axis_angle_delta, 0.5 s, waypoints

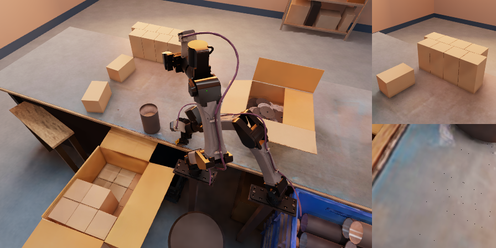R 171 360 32, -6 74 -67, 87 37 33, 92. L 156 322 551, 76 65 -9, 65 -76 0, 93. Camera -488 50 975, 60 23 -77, 36 -93 0

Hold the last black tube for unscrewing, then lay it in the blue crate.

right position: -0.1 3.8 3.7; rotation: 0.79 0.54 -0.29 28.3; gripper: 9.3
left gripper: 9.3
